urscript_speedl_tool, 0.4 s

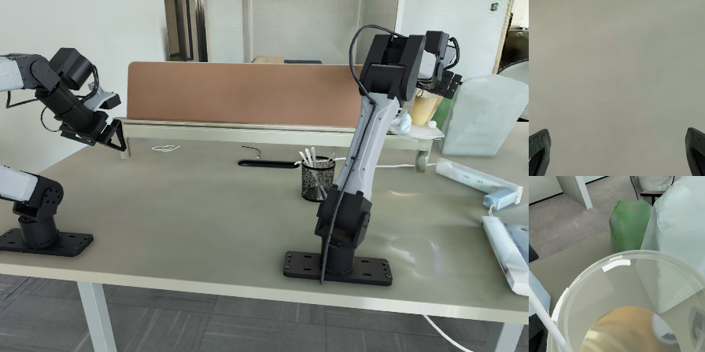R 500 189 1125, 46 28 84, 83 20 -52, 97. L -386 286 860, 26 79 55, 90 0 -43, 98. Camera 454, 0 40 92, 100 0 0

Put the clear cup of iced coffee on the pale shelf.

speedl(in_tool([0.002, -0.001, 0.000, 0.00, 0.01, 0.00]), a=5) # right
rq_move(1) # right
speedl(in_tool([0.000, 0.000, 0.000, 0.00, 0.00, 0.00]), a=5) # left
rq_move(0) # left
